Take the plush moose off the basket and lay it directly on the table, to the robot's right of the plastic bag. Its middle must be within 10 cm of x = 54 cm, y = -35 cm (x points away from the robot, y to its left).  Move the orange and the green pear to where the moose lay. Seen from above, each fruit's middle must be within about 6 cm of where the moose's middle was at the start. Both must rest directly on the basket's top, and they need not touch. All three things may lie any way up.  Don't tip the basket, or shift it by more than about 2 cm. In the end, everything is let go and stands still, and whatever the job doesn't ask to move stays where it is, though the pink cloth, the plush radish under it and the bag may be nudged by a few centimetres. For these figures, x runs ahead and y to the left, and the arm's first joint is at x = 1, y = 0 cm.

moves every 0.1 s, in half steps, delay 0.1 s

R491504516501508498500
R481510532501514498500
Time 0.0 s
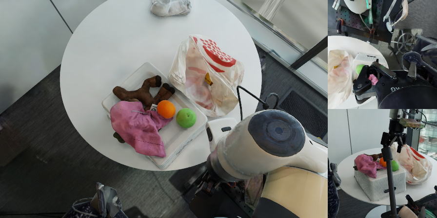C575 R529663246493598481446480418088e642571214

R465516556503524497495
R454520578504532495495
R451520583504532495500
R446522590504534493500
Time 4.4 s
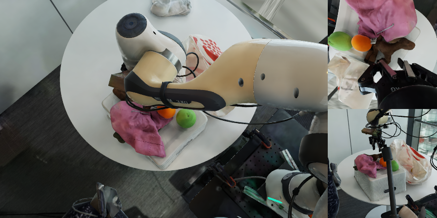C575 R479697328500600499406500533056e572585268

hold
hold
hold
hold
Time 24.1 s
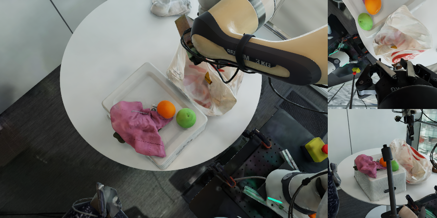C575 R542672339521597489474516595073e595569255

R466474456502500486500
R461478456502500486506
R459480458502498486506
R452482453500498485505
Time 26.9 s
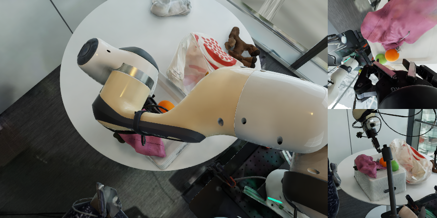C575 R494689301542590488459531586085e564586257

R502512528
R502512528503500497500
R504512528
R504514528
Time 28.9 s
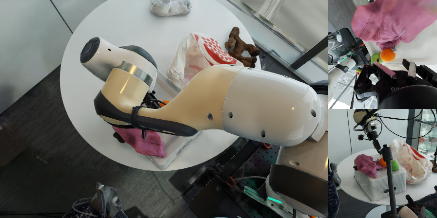C575 R494694307544589489459531586085e561590259

hold
R508512496
R514526494
R526548491
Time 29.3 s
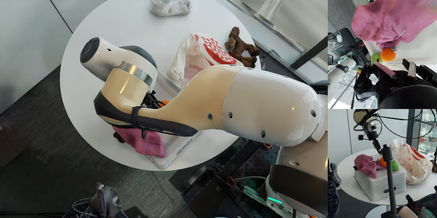C575 R495694307544589489459531586085e561590259

R532562491
R530558493
R527554494
R525546495
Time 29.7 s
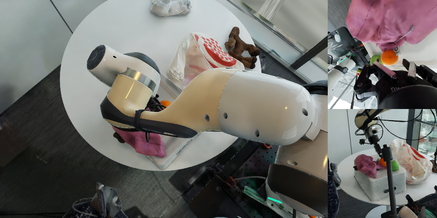C575 R498701305546588488460532586085e560590260

R522540497
R521534498
R519530500
R515520500
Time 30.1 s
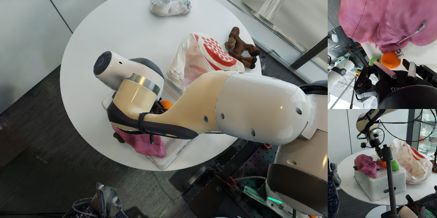C575 R500707304546588488460532586085e560590260

R513518500
R513518500
R515522500
R515524499
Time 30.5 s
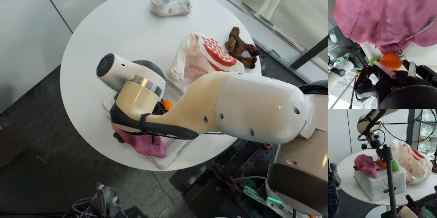C575 R501709304546588488460532586085e560590260

R515520500
R510514501501500504460
R508510502501500504460
R506506502503500505460
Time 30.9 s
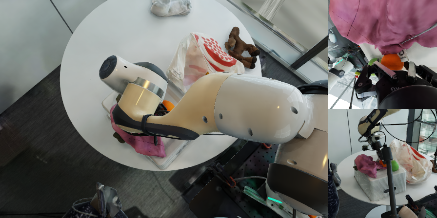C575 R503711304546588488460532586078e560590260

R506506502503500505460
R506508502501500504460
R506508500501500503460
R506508500501500503460
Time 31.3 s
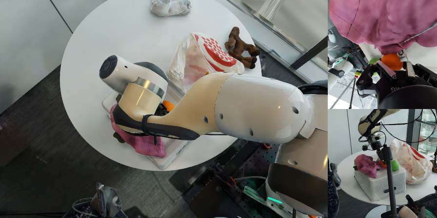C575 R502710304545588489459532586070e561590260

R506508500
R506508500
R506508500
R506508500
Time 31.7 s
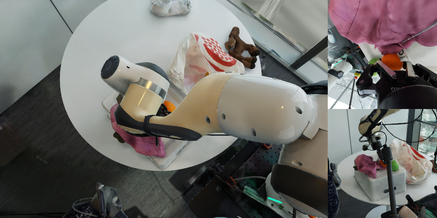C575 R503711304544589489459531586070e561589259

R506508500
R506508500
R506506500
R506508500
R506508500
R506506500
R506506500
R506508500
R506508500
R506506500
R506506500
R506508500
R506508500
R499492504498498499490
R492478506497498501490
R486462517488492513490
R481448527480484523490
R468440534471480533490
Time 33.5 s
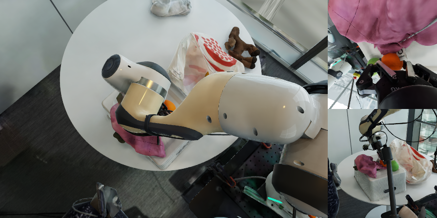C575 R502710305543590490458530585070e562589259

R458438533465480537490
R445450527465480539490
R432464523464478541490
R423476518464476541490
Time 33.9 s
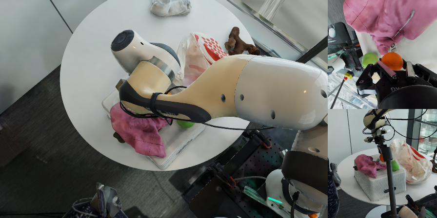C575 R499704312529594481444532576070e566587263

R417486516462476540490
R412492518462476540490
R409498522462476540490
R409500523462474540490
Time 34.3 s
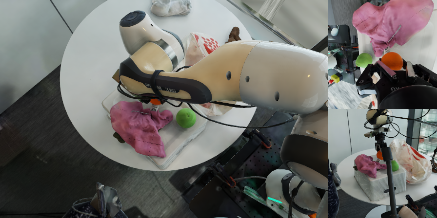C575 R491703316513594470430530564070e567589269

R409498523460474540490
R409502515460474540490
R412504512460474540490
R429502505468480530490
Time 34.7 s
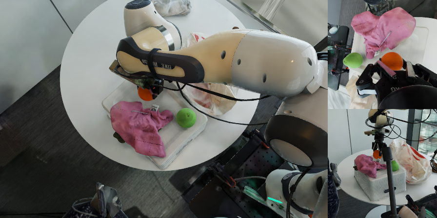C575 R481705320501591458418525552070e566596277

R438504497471482526490
R447504489473484525490
R450502484473484525490
R457500484474486523490
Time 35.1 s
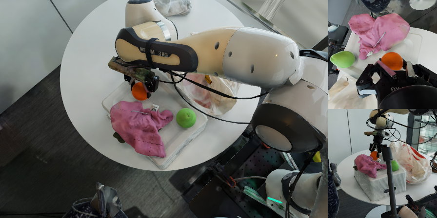C575 R475709320494586449412520544070e564605283

R464496487477488520490
R470496488480490517490
R474498490483492514490
R475504488486492512490
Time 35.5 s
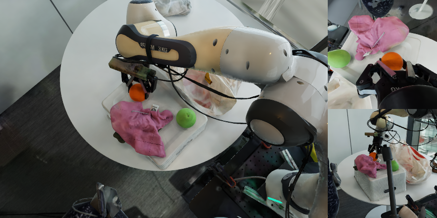C575 R473711320491582444409517539070e563609285

R477508486486494512490
R479508487486494510519
R481506488487496508519
R481506488487496507519
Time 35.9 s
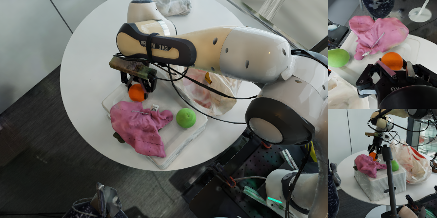C575 R472712319490581442408515537073e563610286

R480502490489496507513
R477492493491496508500
R478484495491496508500
R482480498492498506500
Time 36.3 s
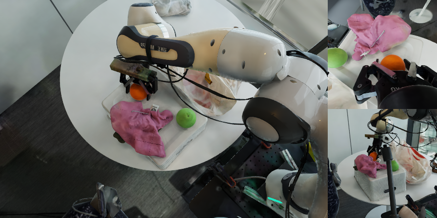C575 R472715318490580441408515536089e563612287

R487484500494498505500
R495488503
R499496502
hold
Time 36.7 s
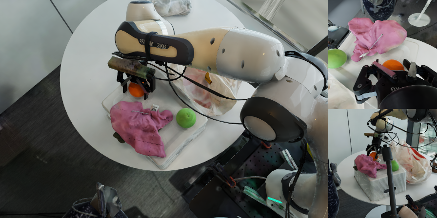C575 R470712318488578438407514535089e562614288

hold
R501502496
hold
hold
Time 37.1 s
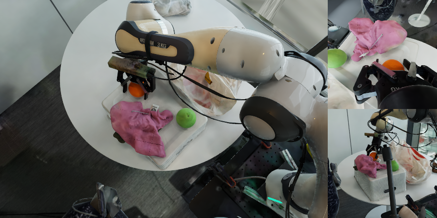C575 R470712318488578438407514534089e562615288

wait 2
R503486509
R506472521
R511446537
R515424551
R523418539511510493500
R527420521521520488500
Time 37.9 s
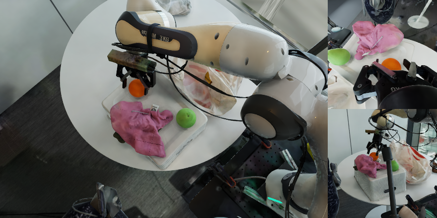C575 R470706322487577438407512534089e563613288

R535426490529526480500
R542430465537532476500
R560438450542534473500
R574446444544534472500
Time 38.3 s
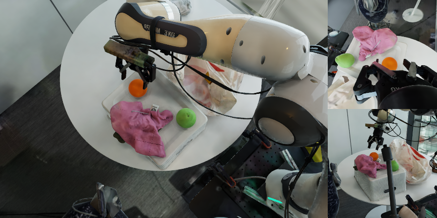C575 R470695324485583447412513546089e567603283

R593458444544534472500
R605468447544536474500
R612480452543536476500
R613488454543536478500
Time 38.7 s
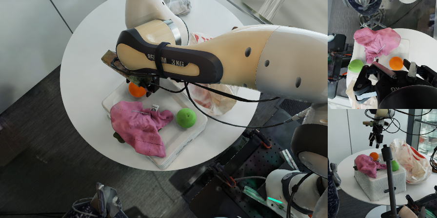C575 R477689317489593466423513562089e573585269

R613496456544536480500
R608498457544536480500
R606500458541532484500
R602500457538530487500
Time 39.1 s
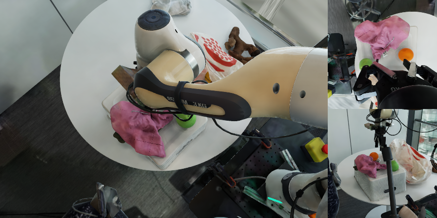C575 R488689312495598483434509575089e580576258

R604502457528520492500
R606504456518512497500
R598504462512506502500
R590502468510502503500
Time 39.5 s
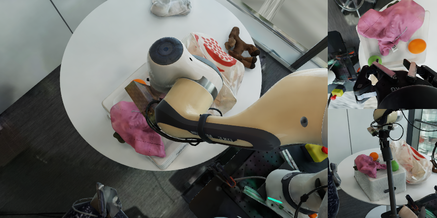C575 R502691304501600496444504583089e589569250

R578500472510502503500
R565500474508500502500
R555498480507500504500
R545496485507500504500
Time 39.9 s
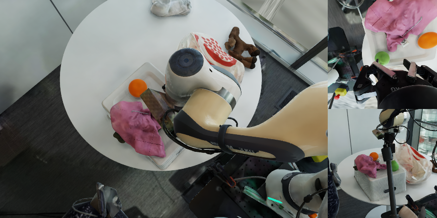C575 R512693300501600496445504583089e596567246

R535494490507500504500
R530494493507500504500
R527494494507500504500
R527494494507498504500
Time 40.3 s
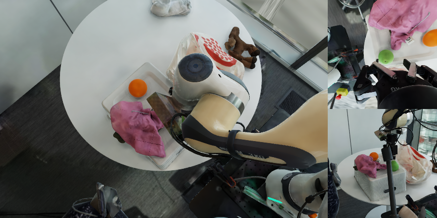C575 R516694298501600496445504584089e599566244

R527494494507498504500
R527494496507498504500
R521492498507498504500
R516492501507498504500
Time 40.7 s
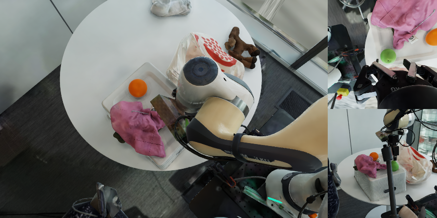C575 R518694296501600496445504584089e601565243

R511490504508498502500
R509490505508498502500
R508490507508498502500
R508490507507498504500
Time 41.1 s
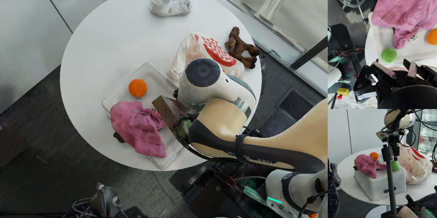C575 R519695296501600497445503583089e602565242

R507492504505500504500
R506494500
R504496499
hold
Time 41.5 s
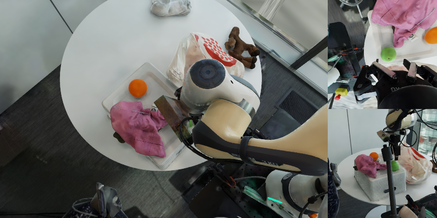C575 R520694297500600499444501583089e604565241

hold
R496502499
R496502501
R497502501
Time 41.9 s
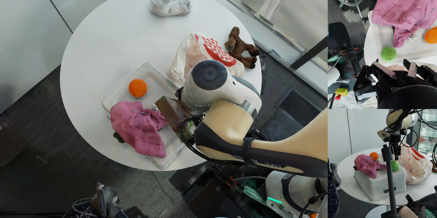C575 R521693296499600500445500583089e605564241

R497502501
R497502501
R497502501
R497502501
R497518503
R495532503
R495558503
R497574501
R500568500
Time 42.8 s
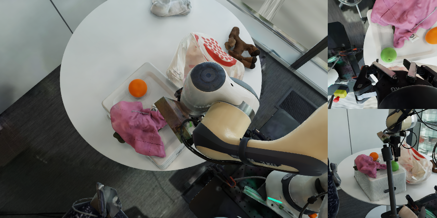C575 R520697296499600500445500583089e602565242

R500562500
R497552501
R497544501
R497538501
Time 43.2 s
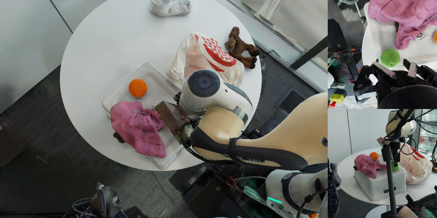C575 R520706296499600500445500583089e597567246

R500532500
R500528500
R500526500
R500524500
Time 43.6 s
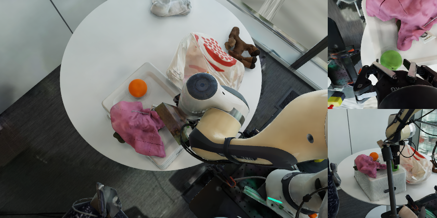C575 R520709296499600500445500583089e594568247

R500524500
R500520500
R501514498500500500460
R501510498500500500460
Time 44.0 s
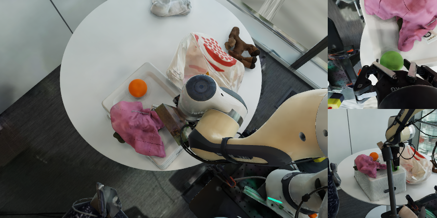C575 R520712297499600500445500583089e592568249

R501506498500500500460
R503506499500500500460
R505508497499500497460
R505508497499500497460
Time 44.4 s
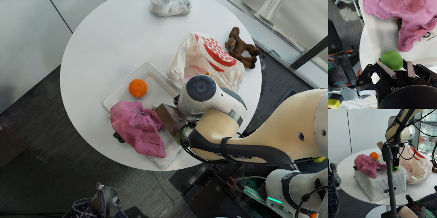C575 R519713297499600500445499583073e592568249

R505508497499500497460
R505508497
R505508497
R505508497
R505508497
R505508497
R505506497
R505506497
R505506497
R505506497
R505506497
R505506497
R505506497
R505506497
R505506497
R505506497
R505506497
R505506497
R503488497499504497490
R503470499499510497490
R486438510499518497490
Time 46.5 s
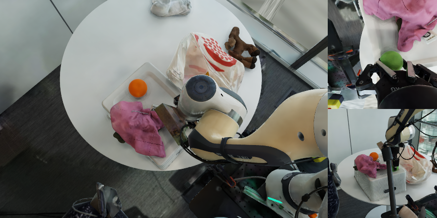C575 R519713297499600500445500584073e592568249

R467408523500526500490
R441408542501528503490
R422420555501528503490
R414442561501526503490
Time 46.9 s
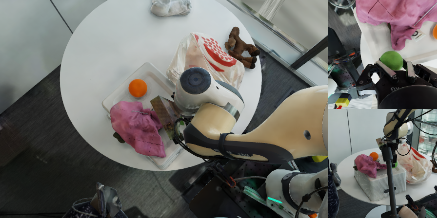C575 R516706299500600499456501590073e592568249

R432464550499520502490
R427480552500520500490
R421488557500520500490
R409486563499524502490
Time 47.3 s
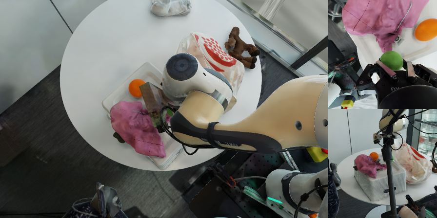C575 R508702305500600500465500594073e589570250

R422484553499518502490
R424496549499516502490
R427504544497516501490
R430508541497514501490
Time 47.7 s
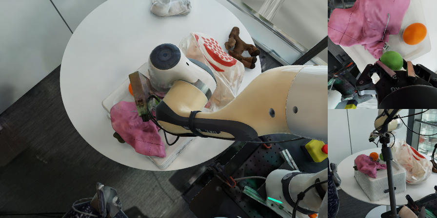C575 R499703313500600501475499597073e581574256

R439504535497512501490
R450508524497508503490
R462508513497504503490
R470508507
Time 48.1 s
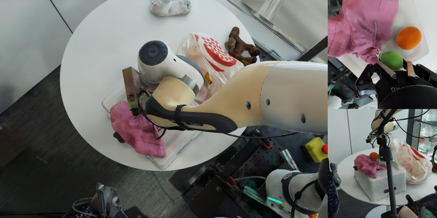C575 R493708317502600501480500598073e575579260

R473502504
R475498505498502506490
R473496506499502508490
R473490506499502508490
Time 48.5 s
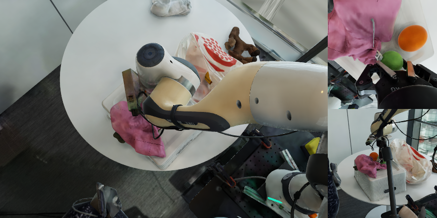C575 R493712317503600500480501598073e572581261

R473492506499502508490
R475494505499502508490
R475496505499502508490
R475496505499502508490
R475496505499502508490
R475496505499502508490
R475496505499502508490
